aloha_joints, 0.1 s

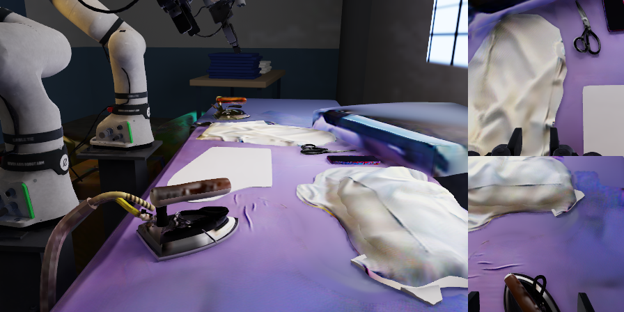R joints -2 -63 -9 -162 -7 128 -7, 352 -366 396, 48 -2 -87, 2 -100 3, 89. L joints 12 -50 14 -160 3 134 22, 363 452 347, 41 1 -91, -1 -100 -1, 30. Camera 491 -1085 390, -9 96 -28, 100 9 0
[0.206, -0.871, 0.249, -2.793, 0.055, 2.332, 0.379, 0.33, -0.038, -1.105, -0.155, -2.832, -0.120, 2.228, -0.123, 1.00]

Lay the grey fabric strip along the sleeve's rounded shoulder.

[0.217, -0.770, 0.320, -2.762, 0.071, 2.377, 0.443, 0.33, -0.038, -1.105, -0.155, -2.832, -0.120, 2.228, -0.123, 1.00]
